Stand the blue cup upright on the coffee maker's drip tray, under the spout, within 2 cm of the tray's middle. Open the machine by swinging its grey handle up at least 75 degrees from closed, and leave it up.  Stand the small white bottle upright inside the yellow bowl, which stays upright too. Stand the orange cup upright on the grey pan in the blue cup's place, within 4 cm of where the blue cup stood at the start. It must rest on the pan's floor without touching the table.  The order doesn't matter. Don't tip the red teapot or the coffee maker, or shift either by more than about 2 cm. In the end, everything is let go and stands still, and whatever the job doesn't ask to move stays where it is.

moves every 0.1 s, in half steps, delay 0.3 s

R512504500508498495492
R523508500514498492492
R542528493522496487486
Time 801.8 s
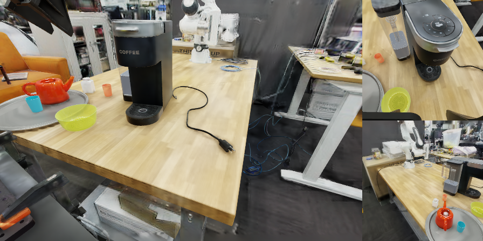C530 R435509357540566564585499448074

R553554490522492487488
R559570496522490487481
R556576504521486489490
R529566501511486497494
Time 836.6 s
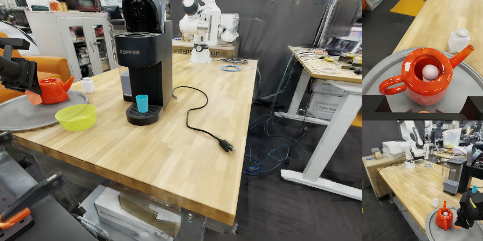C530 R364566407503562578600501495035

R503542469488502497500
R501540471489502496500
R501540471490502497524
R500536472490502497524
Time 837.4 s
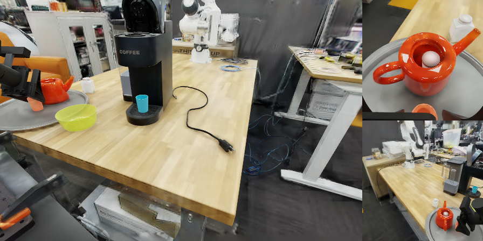C530 R364573403504566575600499495058

hold
hold
hold
hold
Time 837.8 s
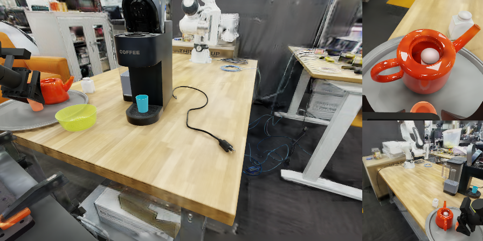C530 R364573403505567574600499494057

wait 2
R500474493
R499452483
R499418474
R495380481508500502500
R510360515516502505508
R525364543519504504508
R536386571517506503509
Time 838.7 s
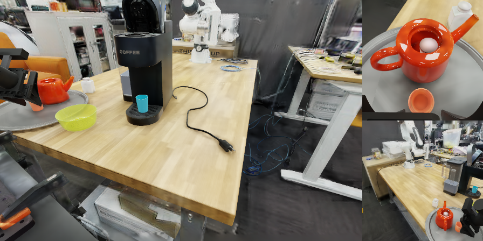C530 R365571397506571570600497495057

R549400586519506504500
R553410590518504501500
R538440565512500500500
R534466563505498499500
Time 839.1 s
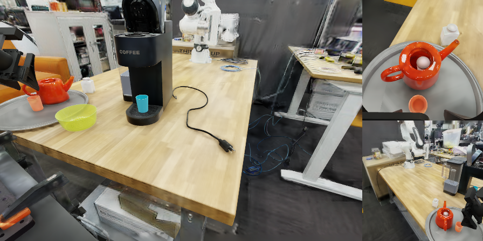C530 R367557401507569572600498492069

R537482567503498499500
R546480582504500500500
R541476564
R540478566507500500500
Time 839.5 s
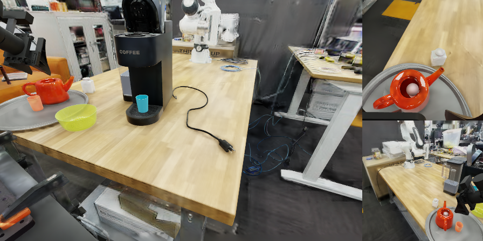C530 R373548411509564576599499489070

R537486574507500500500
R544494585505500499500
R540496562
R537504559503500499500
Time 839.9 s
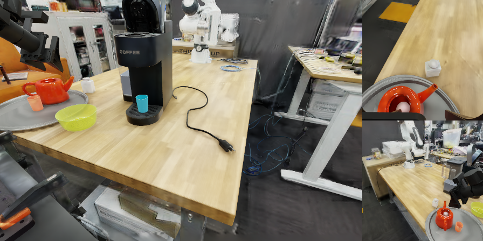C530 R379547423511562578599500486070

R531506561
R529508564505498499500
R531512554
R526506542
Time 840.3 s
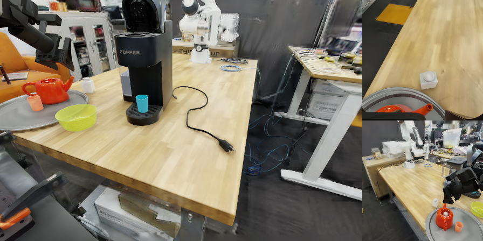C530 R384549431512562578599499485070

R521502534504498500500
R519500530
R517500529
R517500529
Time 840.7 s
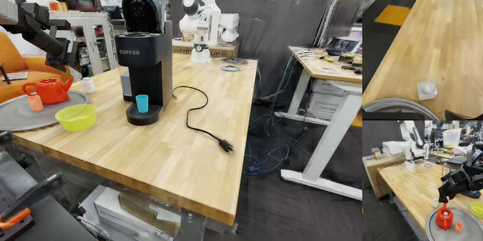C530 R386554438513562578599499485070

R517500529
R519496530
R519496530
R519494526
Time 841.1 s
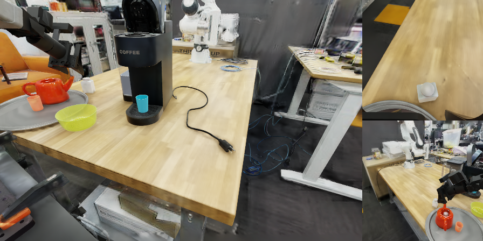C530 R387556440512562578599499485070

R517490522
R516488519
R515484518
R516484517
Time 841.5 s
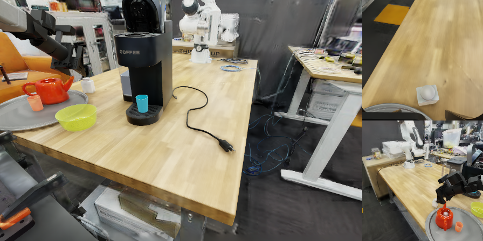C530 R387558442512562578599499485070

R516484517
R513488513
R509494508
hold
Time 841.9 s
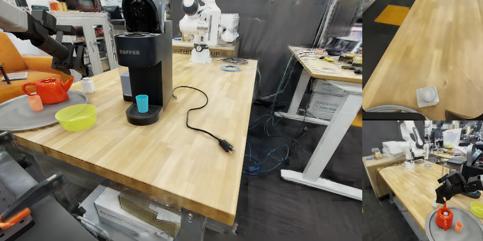C530 R388557443512561578599500485070

R497504501
hold
hold
hold
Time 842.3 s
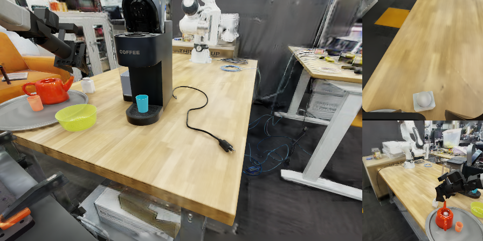C530 R389557444512560579599500485070

hold
R502506515
R506514532
R509528536
R510544527
R511548516
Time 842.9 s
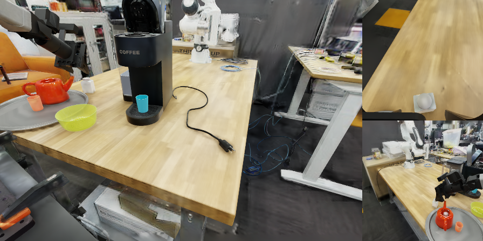C530 R389556446512559580599500486070

R512546512
R510536511
R510528511
R508522510
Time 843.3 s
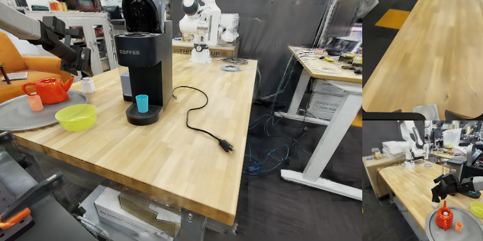C530 R390562452511559580599500486070

R508522507
R507522504
R508522502
R508520502
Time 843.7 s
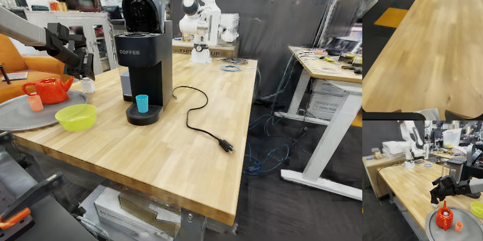C530 R390567454511559580599500486070

R508516502
R509512501
R508508498
R508506498
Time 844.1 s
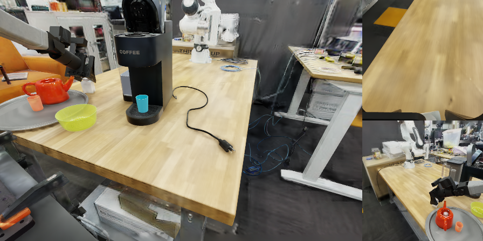C530 R390570455511559580599500486070

R507506497
R507506497498502499495
R506508494497502498495
R506508494497502498489
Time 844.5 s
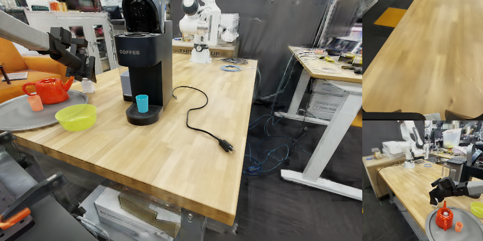C530 R390570456511559580599500486070

R506508494496502500489
R504506498498502499489
R503502499500500500489
R502498501502500501495
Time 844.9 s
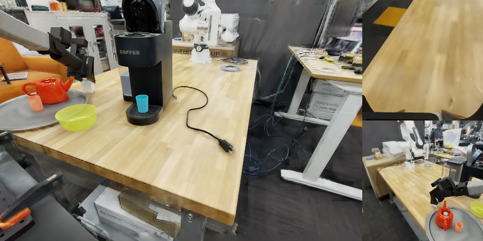C530 R390570455512560579599500486050

R502496501502500501489
R500498500500500500495
R500498500500500500495
R499484502500500500489
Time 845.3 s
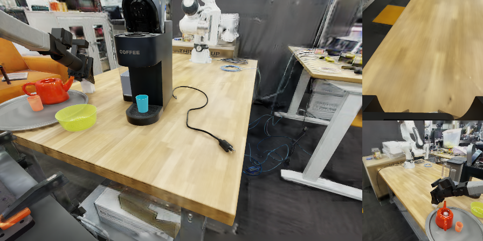C530 R391571455512560579599500486045

R501470503500500500495
R503448507502500501495
R504428512504500500495
R507420511504500500505
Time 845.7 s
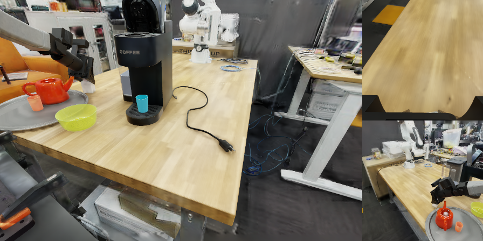C530 R391571455512561578599499485043

R509420508507500500500
R506444506
R502462501
R501462503
